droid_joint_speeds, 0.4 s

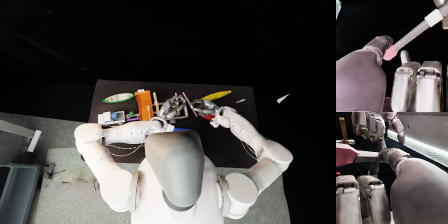R joints 67 -55 0 85 -21 26 21, 431 -88 231, -32 91 27, -76 -41 50, 8, tips -39 -89 189, -36 -106 193, -20 -80 98, 0 -81 92, 18 -88 81. L joints 77 -44 -13 117 1 -51 28, 437 -28 295, 31 -93 18, 87 20 -44, 27, tips -42 79 190, -39 117 196, -16 79 100, 3 80 94, 21 85 83. Camera 67 45 1156, 34 1 -94, 4 -100 0

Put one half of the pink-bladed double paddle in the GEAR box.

[0.00, 0.00, 0.00, 0.00, 0.00, 0.00, 0.00, 1.00, 0.000, 0.000, 0.000, 0.000, 0.000, 0.000, 0.000, 0.000, 0.000, 0.000, 0.000, 0.000, 0.000, 0.000, 0.000, -0.15, 0.19, 0.23, -0.17, -0.13, -0.03, -0.21, 0.69, 0.000, 0.000, 0.000, 0.000, 0.000, 0.000, 0.000, 0.000, 0.000, 0.000, 0.000, 0.000, 0.000, 0.000, 0.000]
